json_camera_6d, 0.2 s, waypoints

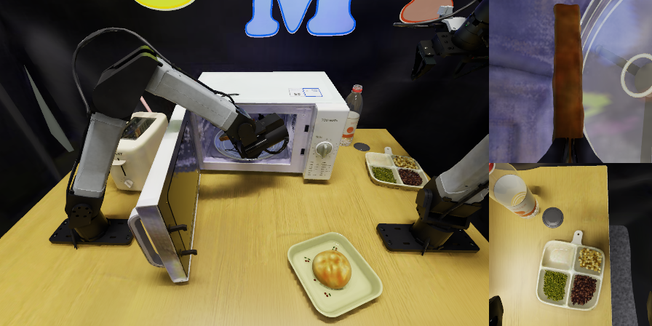R 479 -224 559, 5 42 91, 100 -1 -5, 98. L -20 -94 731, -20 -30 93, 47 80 36, 4. Camera 483, -2 -79 -61
{"right": {"position": [0.479, -0.224, 0.559], "rotation": [0.016, -0.910, 0.415, 0.999, -0.007, -0.053], "gripper": 0.098}, "left": {"position": [-0.020, -0.094, 0.731], "rotation": [0.858, -0.513, 0.021, 0.472, 0.804, 0.361], "gripper": 0.004}}

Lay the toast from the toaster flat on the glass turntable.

{"right": {"position": [0.479, -0.224, 0.558], "rotation": [0.016, -0.909, 0.415, 0.999, -0.007, -0.053], "gripper": 0.098}, "left": {"position": [-0.021, -0.096, 0.730], "rotation": [0.859, -0.511, 0.017, 0.469, 0.800, 0.374], "gripper": 0.000}}
